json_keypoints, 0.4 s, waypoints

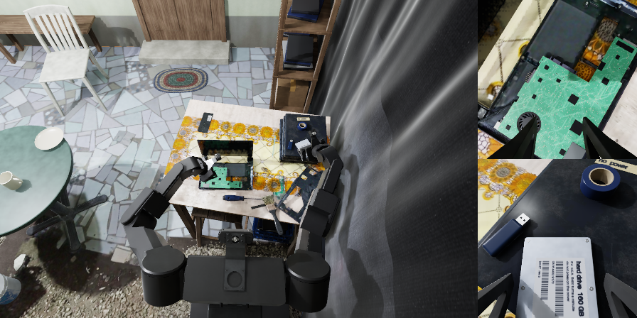R 644 -316 111, 64 33 -70, 45 -89 0, 86. L 515 137 71, 26 -41 -87, -86 -51 -2, 44. Camera -105 -28 1265, 51 3 -86, 4 -100 -2
{"right": {"points": [567.5, -355.2, 194.9, 619.8, -268.7, 111.5, 667.9, -362.9, 111.0]}, "left": {"points": [484.2, 186.4, 176.3, 488.0, 121.1, 70.7, 542.9, 153.3, 72.0]}}

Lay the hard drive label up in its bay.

{"right": {"points": [567.2, -355.2, 194.2, 619.3, -268.5, 110.5, 667.6, -363.2, 110.1]}, "left": {"points": [483.6, 273.6, 165.7, 518.2, 206.5, 67.1, 557.7, 256.6, 67.6]}}
